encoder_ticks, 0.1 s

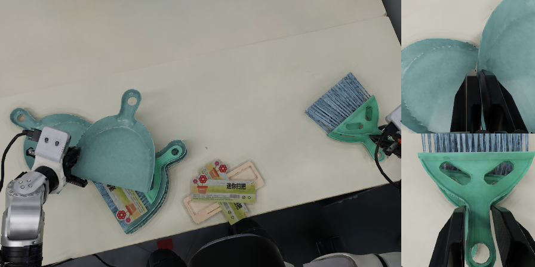R joints 11 -82 -8 23 47 16 56, 239 -391 60, 56 29 -77, 45 -89 -1, 25. L joints -35 77 -13 -3 -57 55 -31, 337 237 107, 57 -39 -72, -55 -84 2, 3. Camera 88 38 937, 26 -6 -96, -23 -97 0
2176,1112,1955,2311,2579,2233,2684,25,1654,2925,1896,2017,1397,2671,1690,3

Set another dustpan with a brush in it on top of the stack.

2202,1107,1936,2270,2589,2232,2675,7,1614,2923,1817,2071,1500,2556,1528,0
